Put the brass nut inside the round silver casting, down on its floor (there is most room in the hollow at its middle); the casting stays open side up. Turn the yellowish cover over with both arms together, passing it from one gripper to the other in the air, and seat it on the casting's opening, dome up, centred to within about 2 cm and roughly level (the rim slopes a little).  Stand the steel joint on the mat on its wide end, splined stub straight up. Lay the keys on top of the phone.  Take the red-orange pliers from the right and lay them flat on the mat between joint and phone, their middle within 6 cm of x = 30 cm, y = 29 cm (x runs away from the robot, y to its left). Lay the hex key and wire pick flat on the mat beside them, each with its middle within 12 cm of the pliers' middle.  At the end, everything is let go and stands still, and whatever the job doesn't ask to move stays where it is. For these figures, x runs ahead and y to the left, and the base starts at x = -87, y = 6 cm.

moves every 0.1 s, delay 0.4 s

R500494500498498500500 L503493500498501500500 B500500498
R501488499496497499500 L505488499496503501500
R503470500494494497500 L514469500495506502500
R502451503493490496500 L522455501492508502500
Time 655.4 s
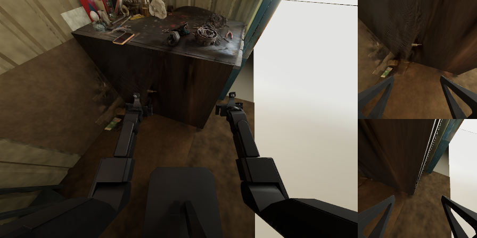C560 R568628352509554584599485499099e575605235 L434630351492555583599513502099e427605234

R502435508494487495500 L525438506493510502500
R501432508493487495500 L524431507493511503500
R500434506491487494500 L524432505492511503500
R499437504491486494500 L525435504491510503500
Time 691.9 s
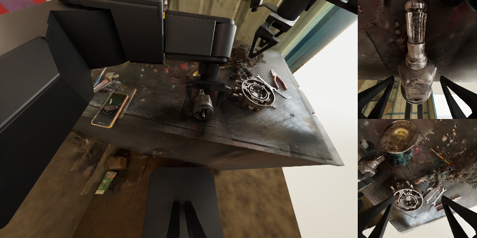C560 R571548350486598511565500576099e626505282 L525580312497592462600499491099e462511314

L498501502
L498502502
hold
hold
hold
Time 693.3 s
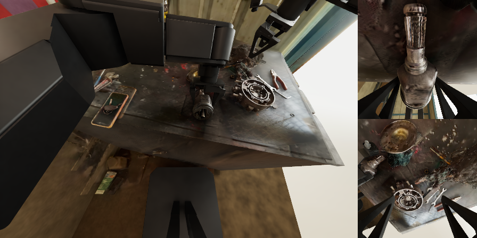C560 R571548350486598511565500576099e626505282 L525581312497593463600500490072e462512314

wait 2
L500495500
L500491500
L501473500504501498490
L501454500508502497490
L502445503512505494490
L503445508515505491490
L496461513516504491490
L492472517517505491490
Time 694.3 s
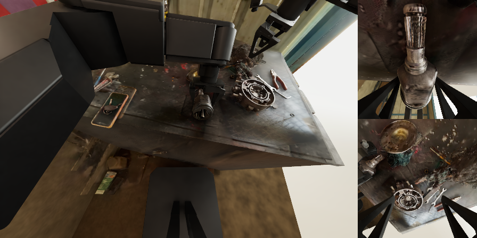C560 R571548350486598511565500576099e626505282 L524577311495594465600502490072e461509314

L488480523518505491490
L487482527520505490490
L486485528520505490490
L486488526518506490490
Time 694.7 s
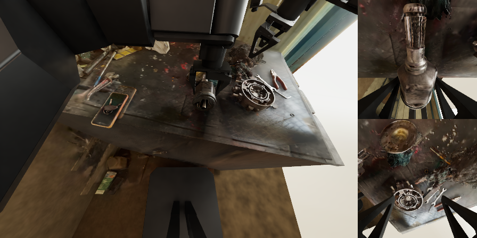C560 R571548350486598511565500576099e626505282 L523566315502599485599495484072e454503313

L486490524518506490490e464514495
L486488526519505490490e463515494
L486488526519505489490
L486487526520505490490
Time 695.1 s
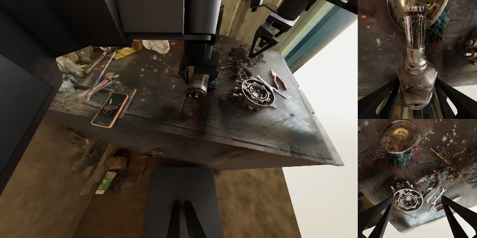C560 R571548350486598511565500576099e626505282 L517565326513599510596490474072e442505312

L486485527520505490490
L486484528520505490490
L485484529520504490490
L484485529520504490490
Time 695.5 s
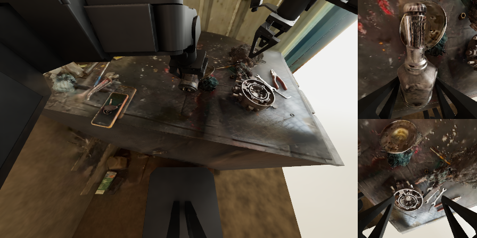C560 R571548350486598511565500576099e626505282 L511566337525591532593488464072e429512309

L484484529521504490490
L483483530521504490490
L482482533521503490490
L480481536521502490490
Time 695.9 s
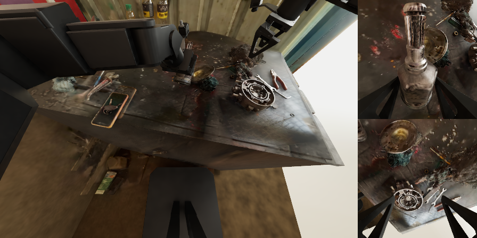C560 R571548350486598511565500576099e626505282 L505566347538577551588487454072e417518304

L479480537521501490490
L479479536522501490490e482518484
L483483530522502490490e486521486
L486490525520501489490
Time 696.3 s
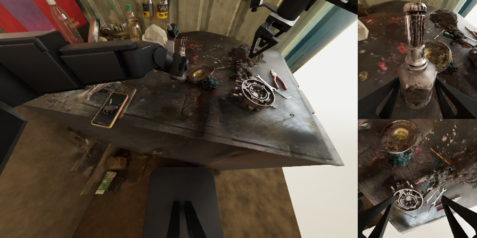C560 R571548350486598511565500576099e626505282 L501567356552557563581490443072e407526298

L491497517516501492490
L494498512512500494490
L497492509509500496490
L500489507507500497490
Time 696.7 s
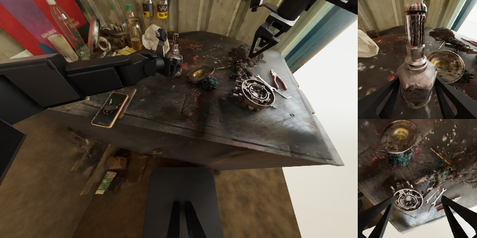C560 R571548350486598511565500576099e626505282 L496569365561533572577496437072e402534293

L500488507506500498490
L499491507505499498490
L499492506504499498490
L500495506
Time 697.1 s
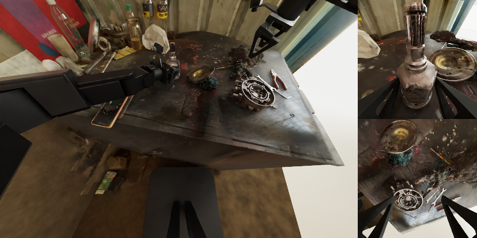C560 R571548350486598511565500576099e626505282 L494575366562525574577498436072e402540292

L499497506
L499499506
L500500506
L499501506
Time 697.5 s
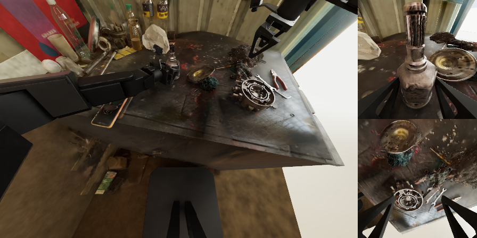C560 R571548350486598511565500576099e626505282 L494575366563522575577499436072e402541291

L500499506
L500499506
L499499506
L500499506
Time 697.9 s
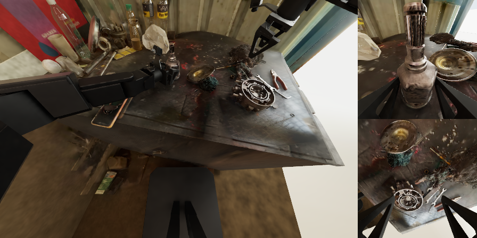C560 R571548350486598511565500576099e626505282 L494575367563521575576499435072e402541291

L499499506
L499499506
L499499506
L499499506
R500501500500497499460 L499499506500499500529
R499501500501495499460 L499499506500499500529
R499501503503491498460 L499499505501499500526
R500502504504487497465e494483502 L501497503501499500507
R499503506504485496481e492479504 L502497502
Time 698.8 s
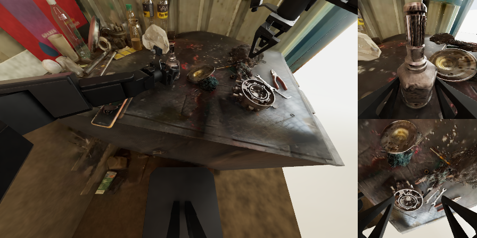C560 R571548350486598511563500577086e626505282 L494576367563521575576499435073e402541291

R502499506504483493493 L502497501
R499497508506482495500 L500498500
R499499508506483496500
R499500507505484496500e491485505
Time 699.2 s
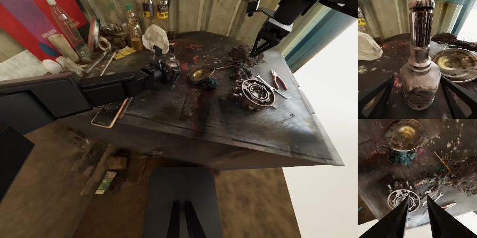C560 R571552349488599512548495588029e625503283 L493576368562520576577500436099e402541292

R498500507505483496500e490483505
R501498507505482494500
R500500507505483496500
R500499507504492498500
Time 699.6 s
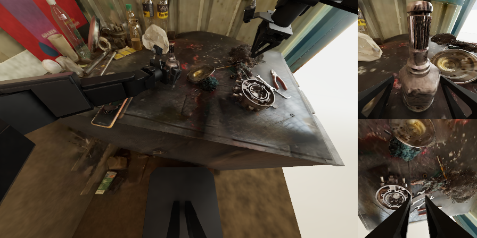C560 R569552351488598517522486597029e623500284 L494575368562520576577500436099e402541292

R497496504
R498499502
R498499501
R498499501
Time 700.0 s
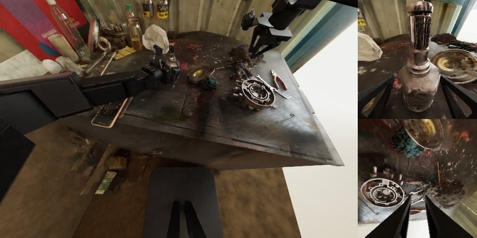C560 R571552353492597522498478598029e621497286 L493575368562520576577500437099e402541292

R498499501
R498499501
hold
hold
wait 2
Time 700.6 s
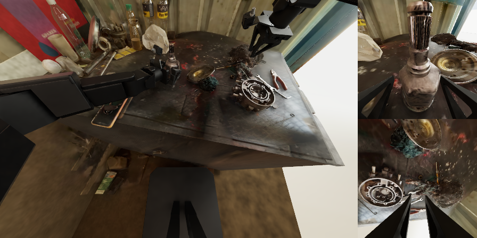C560 R570552353492597522499478597029e621497286 L493575368562520576577500437099e402541292

R499501502502492498500 L498498497
R499502503504484496500 L495497494
R498502504504484496500 L489491483
R498501504504486497500 L478488475
R499500503503489498500 L478488475
R498500503503489498500 L483486474499502500500
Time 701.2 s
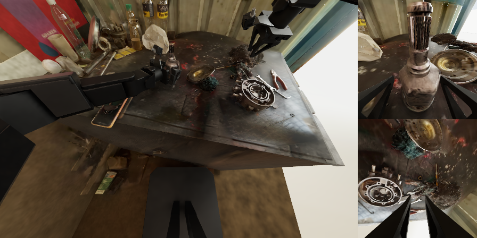C560 R570552354491597524486475596029e620498287 L494575367563520575577500436099e401541290

R499501504504487496500 L486483471
R496501502503488498500 L485480473
R496501503502488498500 L498478475500506501460
R497500503502486496500e496502504 L513475475500511503460e492489493
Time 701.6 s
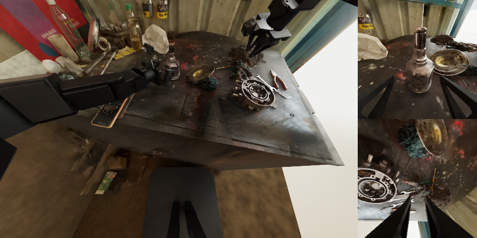C560 R570553355492596527467472590029e619502288 L486570359562521576577501437099e393537284

R495499504502489498500e496489502 L516473481501510502460e496491497
R497495499502488494500 L518474484501510502469
R496493498503486493500 L521477484500512503485
R494498497501486493500 L526473484500513503495
